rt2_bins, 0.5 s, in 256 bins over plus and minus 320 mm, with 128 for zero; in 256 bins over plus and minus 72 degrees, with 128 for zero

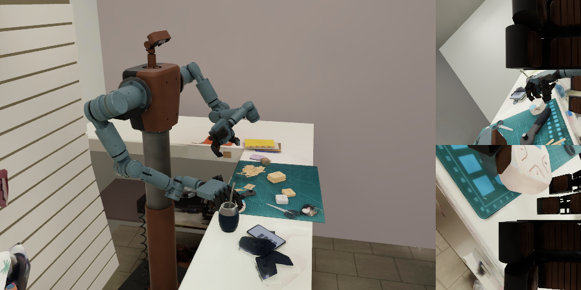R 484 -246 26, 29 20 -94, -66 75 -5, 48, tips -67 -70 109, -89 -141 119, -55 -132 113, -14 -82 61, 6 -92 53. L 373 72 182, 80 -60 8, -58 -80 -18, 94, tips -77 62 115, -95 167 113, -72 181 110, -12 82 61, 8 92 53. Camera 949 -1674 855, -32 88 -34, 94 35 0

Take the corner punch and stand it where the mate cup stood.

0 128 128 127 128 126 127 108 125 131 131 125 123 128 121 113 129 128 128 128 128 128 128 128 128 128 128 128 128 89 128 128 128 128 128 128 128 128 128 128 128 128 128 128 128
